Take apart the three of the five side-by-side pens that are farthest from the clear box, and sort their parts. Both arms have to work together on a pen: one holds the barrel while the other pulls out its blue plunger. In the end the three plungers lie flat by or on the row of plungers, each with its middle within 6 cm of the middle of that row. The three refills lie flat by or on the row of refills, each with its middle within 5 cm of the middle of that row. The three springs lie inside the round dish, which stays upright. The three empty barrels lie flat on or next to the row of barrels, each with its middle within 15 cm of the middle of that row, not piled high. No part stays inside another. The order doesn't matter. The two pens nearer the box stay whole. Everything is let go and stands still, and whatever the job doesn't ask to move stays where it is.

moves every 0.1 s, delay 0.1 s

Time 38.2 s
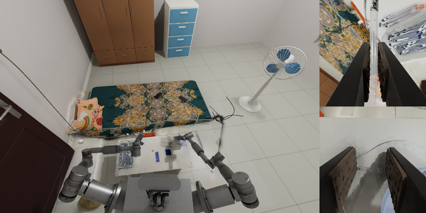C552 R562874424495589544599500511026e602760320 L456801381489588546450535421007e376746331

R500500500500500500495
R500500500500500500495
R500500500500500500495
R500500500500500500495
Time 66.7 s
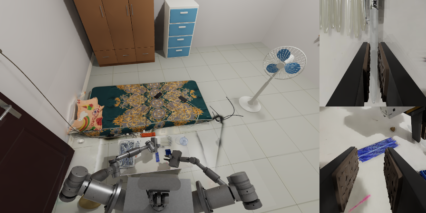C552 R519851359425562525533501594024e635770278 L503873395531592525504525403007e423759319

hold
hold
L500500500500500500510
L500500500500500500510
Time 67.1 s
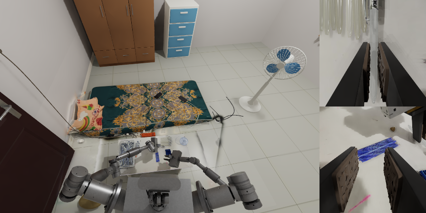C552 R519851359425562525533501594024e635770278 L503873395532592525504525403010e423759319

hold
hold
hold
hold
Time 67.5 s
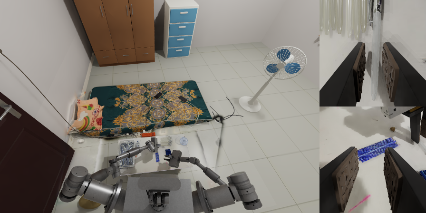C552 R519851359425562525533501594024e635770278 L503873395532592525504525403016e422759319

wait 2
L500491500
L500482500
L499479500
L499480500
L499489500493479494500
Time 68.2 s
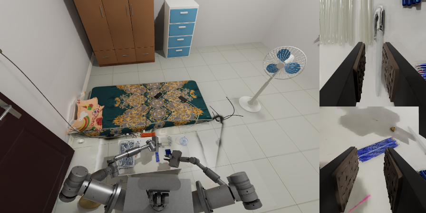C552 R520851359425562525533501594024e635770278 L506865395533591525503525403016e419760319

L499497500486458488500
L500500499484453487500
L501501499484454488500
L501500499491475493500
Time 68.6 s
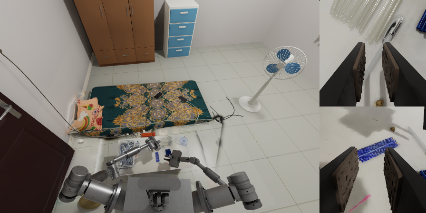C552 R520851359425562525533501594024e635770278 L504862396532591526560502420016e419762316

L501500499498495498500
hold
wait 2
L496501499500499501500e499501499
L486503497498495504500e497503496
